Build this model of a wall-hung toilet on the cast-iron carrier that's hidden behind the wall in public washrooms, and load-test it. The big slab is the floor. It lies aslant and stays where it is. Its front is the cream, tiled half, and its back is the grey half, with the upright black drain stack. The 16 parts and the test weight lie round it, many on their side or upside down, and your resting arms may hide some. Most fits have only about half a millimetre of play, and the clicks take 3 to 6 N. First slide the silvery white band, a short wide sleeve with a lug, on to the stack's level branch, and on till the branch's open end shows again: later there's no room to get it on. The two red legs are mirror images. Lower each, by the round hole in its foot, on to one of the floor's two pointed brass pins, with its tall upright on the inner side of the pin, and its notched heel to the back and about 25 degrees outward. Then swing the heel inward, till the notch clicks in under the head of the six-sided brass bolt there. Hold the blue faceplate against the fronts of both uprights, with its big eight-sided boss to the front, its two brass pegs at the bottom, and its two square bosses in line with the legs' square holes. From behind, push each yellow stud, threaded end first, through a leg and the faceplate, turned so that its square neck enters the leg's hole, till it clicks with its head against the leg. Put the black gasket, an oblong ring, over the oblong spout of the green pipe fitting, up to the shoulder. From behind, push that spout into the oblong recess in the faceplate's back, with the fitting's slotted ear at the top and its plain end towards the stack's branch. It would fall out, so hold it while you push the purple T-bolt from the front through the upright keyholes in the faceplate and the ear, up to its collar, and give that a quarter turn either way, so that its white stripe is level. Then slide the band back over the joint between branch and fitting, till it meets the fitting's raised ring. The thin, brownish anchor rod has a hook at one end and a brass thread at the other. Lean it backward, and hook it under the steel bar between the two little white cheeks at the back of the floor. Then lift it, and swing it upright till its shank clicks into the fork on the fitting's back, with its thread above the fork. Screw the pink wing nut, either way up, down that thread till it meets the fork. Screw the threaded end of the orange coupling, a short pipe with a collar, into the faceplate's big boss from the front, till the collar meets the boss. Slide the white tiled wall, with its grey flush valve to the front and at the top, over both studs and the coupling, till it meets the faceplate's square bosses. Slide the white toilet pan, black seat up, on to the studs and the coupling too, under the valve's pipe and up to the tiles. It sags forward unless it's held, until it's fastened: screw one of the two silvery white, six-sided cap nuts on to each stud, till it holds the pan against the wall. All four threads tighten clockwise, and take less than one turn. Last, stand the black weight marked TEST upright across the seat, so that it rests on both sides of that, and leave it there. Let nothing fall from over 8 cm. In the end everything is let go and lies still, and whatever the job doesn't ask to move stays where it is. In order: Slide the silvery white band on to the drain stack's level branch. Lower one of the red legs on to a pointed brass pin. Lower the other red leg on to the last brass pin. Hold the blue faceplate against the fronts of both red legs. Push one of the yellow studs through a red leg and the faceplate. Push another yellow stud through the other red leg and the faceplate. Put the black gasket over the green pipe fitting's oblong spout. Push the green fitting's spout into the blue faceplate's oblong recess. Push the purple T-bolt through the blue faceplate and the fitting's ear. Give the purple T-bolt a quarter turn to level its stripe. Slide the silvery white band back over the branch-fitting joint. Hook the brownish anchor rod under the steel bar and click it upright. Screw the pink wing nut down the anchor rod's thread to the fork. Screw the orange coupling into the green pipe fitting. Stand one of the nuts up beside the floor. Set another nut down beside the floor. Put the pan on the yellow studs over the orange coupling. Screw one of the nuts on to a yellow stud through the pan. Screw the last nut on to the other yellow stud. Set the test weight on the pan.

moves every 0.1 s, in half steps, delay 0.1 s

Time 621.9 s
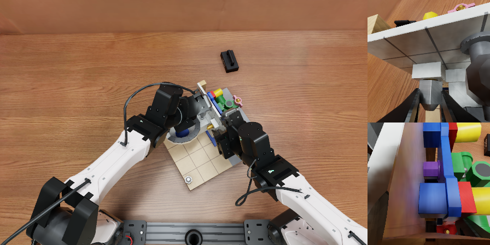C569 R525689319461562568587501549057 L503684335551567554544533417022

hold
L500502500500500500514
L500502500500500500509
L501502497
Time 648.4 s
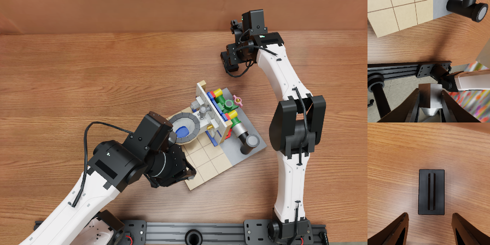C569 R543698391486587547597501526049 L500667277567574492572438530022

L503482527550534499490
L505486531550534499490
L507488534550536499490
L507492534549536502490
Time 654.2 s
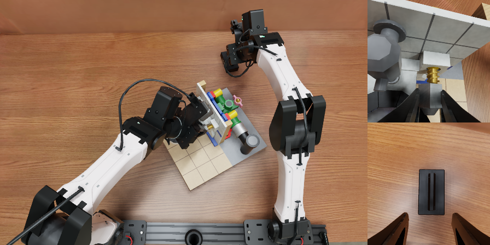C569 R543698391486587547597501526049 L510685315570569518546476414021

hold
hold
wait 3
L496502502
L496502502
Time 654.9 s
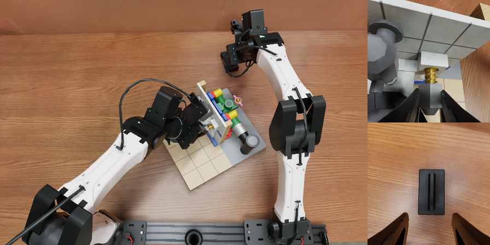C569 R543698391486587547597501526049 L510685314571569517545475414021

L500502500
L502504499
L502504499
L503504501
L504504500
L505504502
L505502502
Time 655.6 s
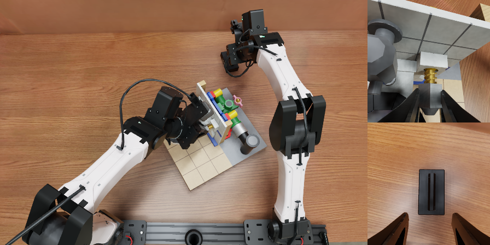C569 R543698391486587547597501526049 L511685314571569517545474414021

L505502502
L503502503
L503500503
L502500504
L502500504
L502500504
L502500504
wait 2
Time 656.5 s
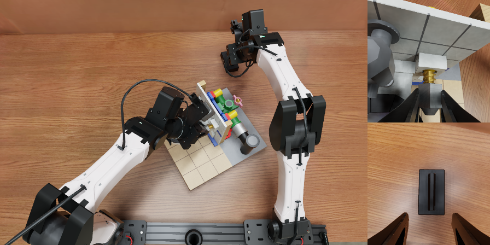C569 R543698391486587547597501526049 L511685314571569517545474414021

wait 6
L502500504
L502500505
L502500505
L504498505
L504498505
L504498505
L504498505
L504498505
L504500505
L504498505
L504498505
L504500505
L504498505
L504498505
L504498505
L504498505
L504498505
L504498505
L500498504
L495498504
L493496503
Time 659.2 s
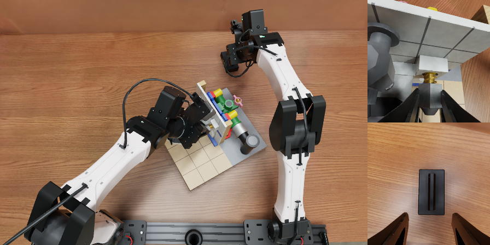C569 R543698391486587547597501526049 L512685315570569517545475415021

L492494501
L496494500
L499494498
L500494500
L500494500
L499494503
L499496503
L501494502
L501494502
L501494502
L501494502
L501494502
L501494502
L501494502
L501494502
L501494502
L501494502
L501496502
L501496502
L501496502
L501496502
L501496502
L502496504
L503496503
L504496505
L506496504
L506496504
L506496504
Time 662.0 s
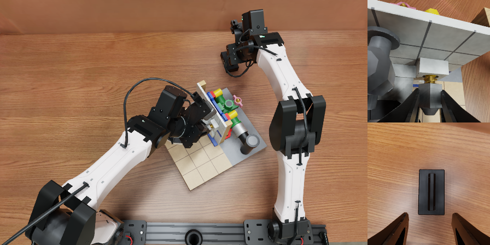C569 R543698391486587547597501526049 L512685315570569517545475415021

L506496504
L506496504
L503496503
L503496503
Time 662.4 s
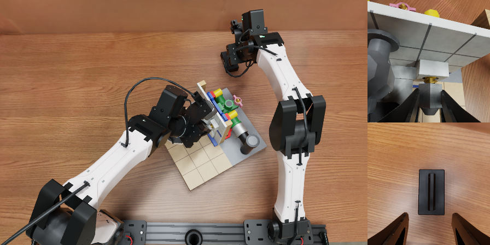C569 R543698391486587547597501526049 L513685315570570517545475415021

L503496503
L503496503
L501496502
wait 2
L501498502507500501490
L499500503511502506490
L500500500517502508490
L500500500523502512490
L498500501528500514490
L498500501533500516490
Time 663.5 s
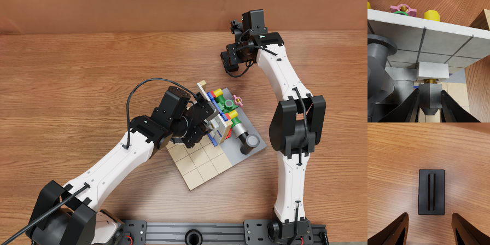C569 R543698391486587547597501526049 L513685316567571521546481413021

L498502501536502517490
L498500501539502518490
L498500501542502520490
L498500501543502522490
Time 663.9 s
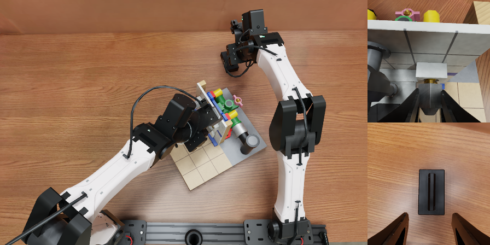C569 R543698391486587547597501526049 L513685316561572533547500412021

L496502502543500522490
L496500502543500522490
L496500502543500522490
L496502502544502524490
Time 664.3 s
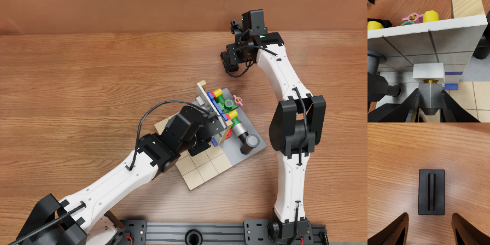C569 R543698391486587547597501526049 L513684316552570548546524415021

L496502502544502524490
L496502502541502523490
L496502502541502523490
L496500502541502523490
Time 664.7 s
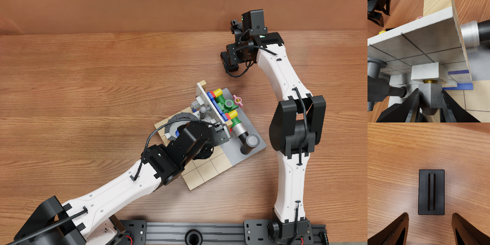C569 R543698391486587547597501526049 L513684316545565561543544421021

L496500502541502523490
L496500502540502526490
L496502502540502526490
L496502502540500526490
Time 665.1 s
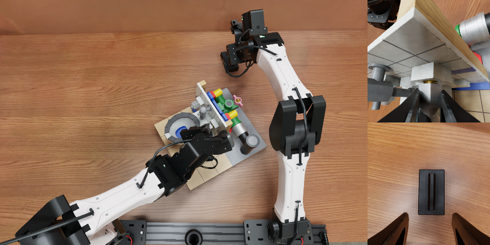C569 R543698391486587547597501526049 L513683316538554575536566434022

L496502502538500525490
L496502502535502524490
L496502502532502523490
L496502500530502524490
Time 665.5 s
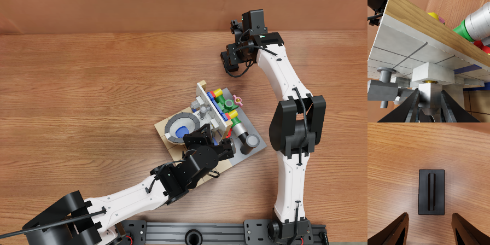C569 R543698391486587547597501526049 L513682316532541585529582450022

L496502500528502523490
L496502502525502522490
L496502502522502521490
L497502499522504521490
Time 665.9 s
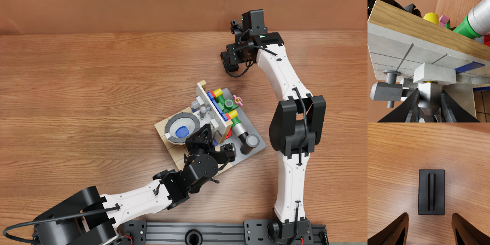C569 R543698391486587547597501526049 L513682316529530591521591463022

L499502498522504519490
L499502498522504519490
L497502499519504518490
L497502499519504518490
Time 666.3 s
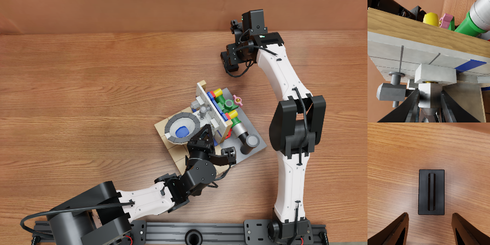C569 R543698391486587547597501526049 L513682316527521594515596475022

L499502498519504518490
L499502498517504519490
L499502498511504515490
L501502497505506511490
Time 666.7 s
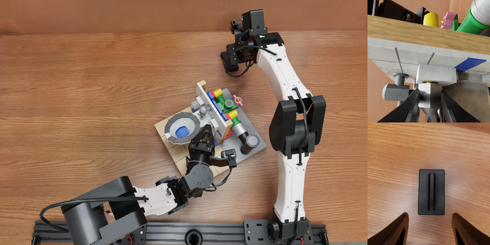C569 R543698391486587547597501526049 L513682316525513596509598484022

L501502497503506507490
L503502497502506504490
L503502497502506504490
L503502497
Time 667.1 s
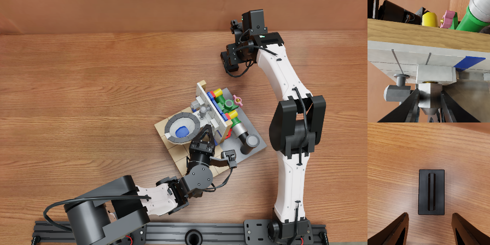C569 R543698391486587547597501526049 L513681316525512596506599486022

L503502497
L501502497
hold
hold
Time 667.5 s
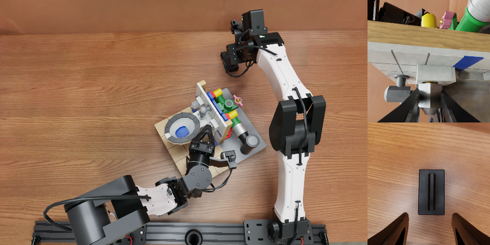C569 R543698391486587547597501526049 L513681316526512596505599487022

hold
hold
L498502501500500500504
L495500504
L495500504
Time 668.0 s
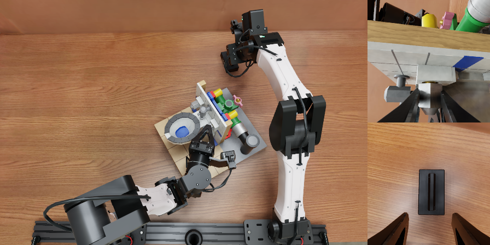C569 R543698391486587547597501526049 L513682316527511596505599487022

L495500504
L495500504500496500523
L495500502500496500523
L495500502500496500513
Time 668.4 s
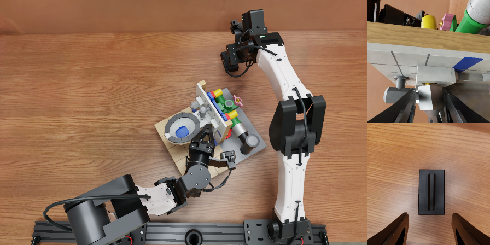C569 R543698391486587547597501526049 L514682316528511595505599487037

L491500504500494500500
L491500504501494502500
L493500503500494500500
L495500489497496499500
L496498476495498498500
L494494472484498490500
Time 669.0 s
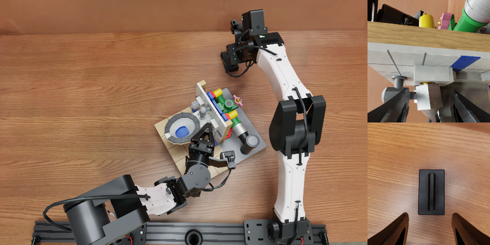C569 R543698391486587547597501526049 L513682316528513595504599486043

L494490472474498481500
L494486483466498469500
L503474492463496457500
L515468500463498451500
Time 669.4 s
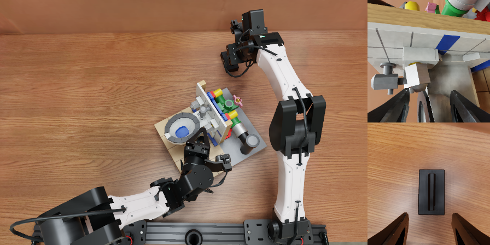C569 R543698391486587547597501526049 L509684312525528593503595470043

L519468503459498448500
L520474504457500449500
L522474501455500450500
L524476500454502453500
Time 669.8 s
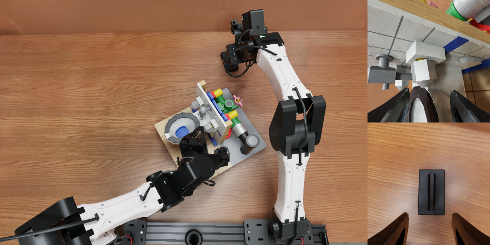C569 R543698391486587547597501526049 L508683313528544585518585450043

L524476500454502453500
L524476500455502454500
L525478497454504457500
L529482500454504457500
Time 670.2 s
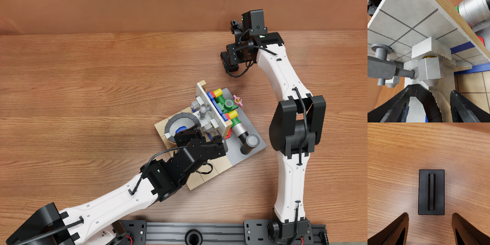C569 R543698391486587547597501526049 L507683314534558574533566433043

L532484503455504459500
L530486499465506467500
L532496499477506478500
L529508500483506486500
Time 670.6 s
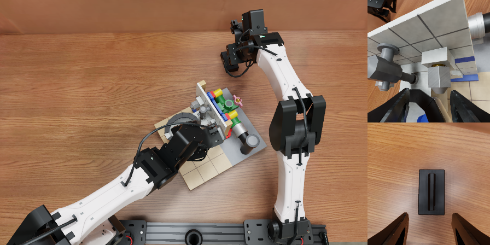C569 R543698391486587547597501526049 L509682316544564563543546422043

L527512506487504491500
L521504508490502492500
L519496507494502492494
L516492506497502493494
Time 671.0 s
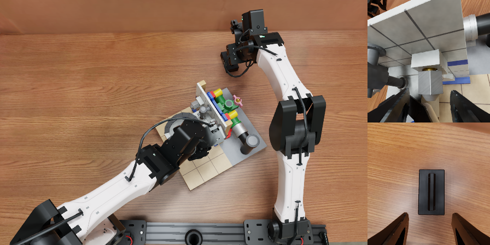C569 R543698391486587547597501526049 L510685316547567558543540419043

L515492504498502495489
L513494505498502496491
L513494505498500496495
L511496504
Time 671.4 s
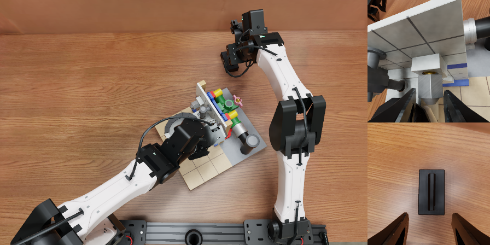C569 R543698391486587547597501526049 L511684316548566557543539418030

L505498502
L504498500
L502498499500502500494
L502498499500502500494
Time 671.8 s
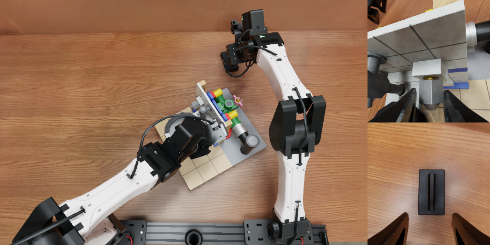C569 R543698391486587547597501526049 L512684316549566557544538418028

L502500499500500500493
hold
hold
hold
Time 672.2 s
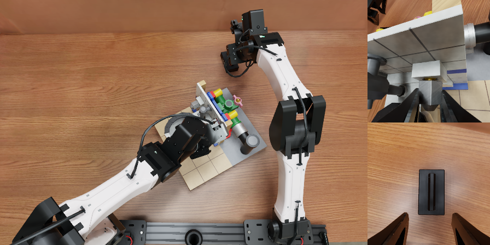C569 R543698391486587547597501526049 L512684316550566556544537418022

hold
L498500501501500502494
L498500501501500502494
L500500500501500502494
L500500500501500502504
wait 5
L500502500506500504500
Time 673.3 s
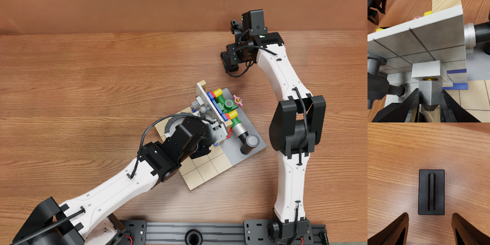C569 R543698391486587547597501526049 L512684316549566556544537418022

L502502499511500506500
L498502501518500510500
L498504501523500512500
L497504499525500513500
L497504499529500515500
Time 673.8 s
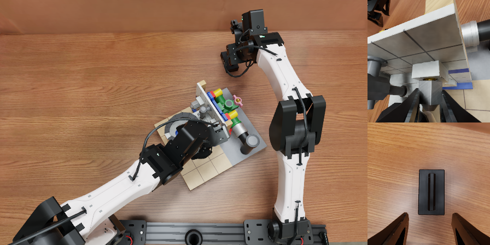C569 R543698391486587547597501526049 L512684316546564561542545421022

L497504499532502516500
L496504500535502519500
L495504502538500520500
L495504502539500522500
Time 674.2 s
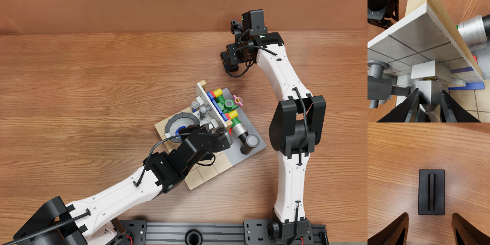C569 R543698391486587547597501526049 L513683316541557571538560430022

L496504502539500524500
L495502502538500525500
L495504502538500525500
L495504502535502524500
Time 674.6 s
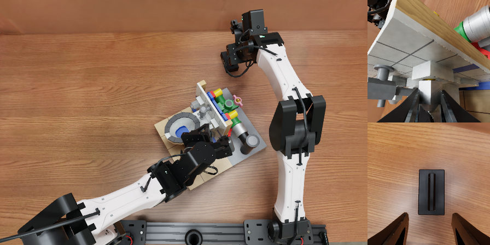C569 R543698391486587547597501526049 L513683316535545582531577444022

L496502500532502523500
L497502499527502521500
L497502499526502519500
L497502499525502517500
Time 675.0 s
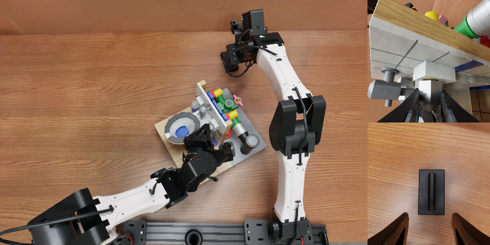C569 R543698391486587547597501526049 L513682316531534589524588458022

L499504498523504518500
L499502498522504519500
L501502497521506517500
L501502497521506517500
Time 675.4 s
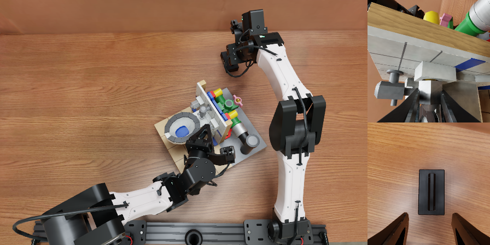C569 R543698391486587547597501526049 L513682316528524593517594471022

L501502497518506516500
L501502497518506516500
L501502497518506516500
L501502497518506516500
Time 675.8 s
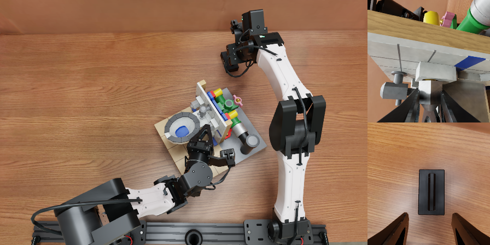C569 R543698391486587547597501526049 L513682316527515595512598481022

L501502497516506517500
L501502497516506517500
L501502497510506513500
L501502497507506510500
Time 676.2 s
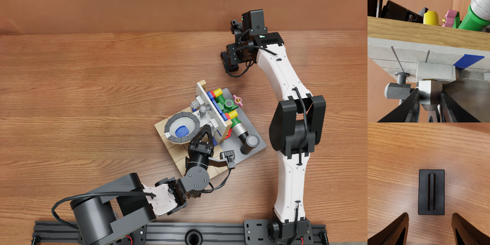C569 R543698391486587547597501526049 L513682316526508596506599490022

L503502497503506507500
L503502497502506504500
L501502497501506502500
L501502497501506502500
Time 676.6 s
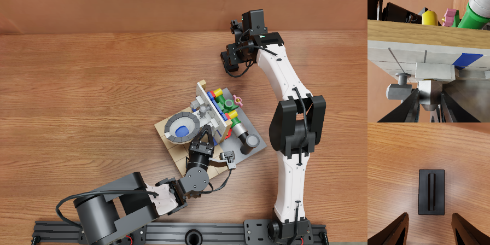C569 R543698391486587547597501526049 L513682316525507596503600492022

L503502497501506502500
L503502497501506502500
L501502497500506500500
L503502497500506500500
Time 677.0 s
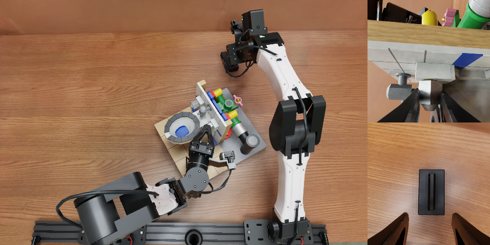C569 R543698391486587547597501526049 L513682316525507596503600492022

L503502497500506500500
L503502497500506500500
L503502497500506500500
L499500498500504500507
L498500501500500500500
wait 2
L500500500500500500522
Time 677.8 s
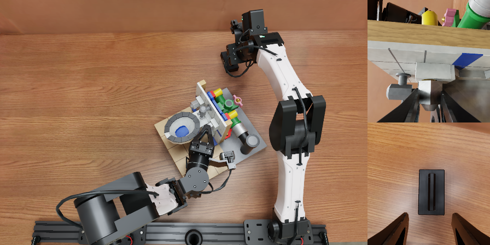C569 R543698391486587547597501526049 L513682316525507596503600492022

L500500500500502500522
L497502499500502500512
L497504499
L496506500
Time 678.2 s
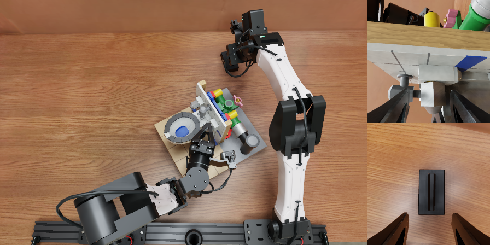C569 R543698391486587547597501526049 L513681316525506597504600493043

L496506500
L494506487496500502500
L493506475493500499500
L492502473481500493500
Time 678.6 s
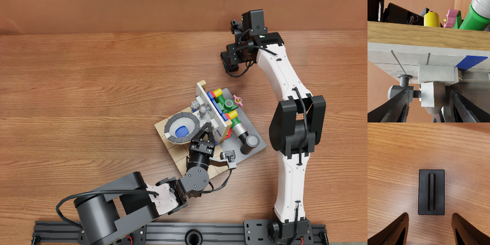C569 R543698391486587547597501526049 L513682316526508596502600492043

L492488473474502481500
L492476482469498466500
L500474489466498458500
L506470495463498453500
